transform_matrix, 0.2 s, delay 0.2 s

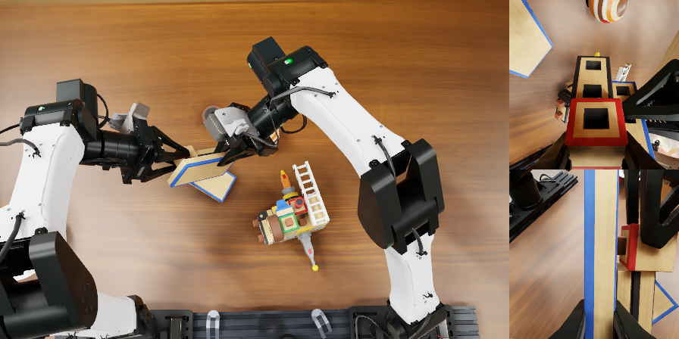R 294 87 168, -44 72 -53, 86 51 -3, 16. L 292 163 175, 8 -79 -61, 38 -54 75, 31. Camera 33 30 903, 31 0 -95, -2 -100 0
right matrix: -0.249 0.862 -0.442 0.294 0.470 0.507 0.723 0.087 0.847 -0.027 -0.531 0.168; gripper: 0.016
left matrix: 0.922 0.379 0.081 0.292 0.292 -0.539 -0.790 0.163 -0.256 0.752 -0.608 0.175; gripper: 0.031

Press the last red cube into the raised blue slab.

right matrix: -0.248 0.862 -0.443 0.294 0.468 0.507 0.724 0.088 0.848 -0.028 -0.529 0.167; gripper: 0.000
left matrix: 0.919 0.385 0.087 0.299 0.300 -0.538 -0.787 0.173 -0.256 0.750 -0.610 0.173; gripper: 0.020
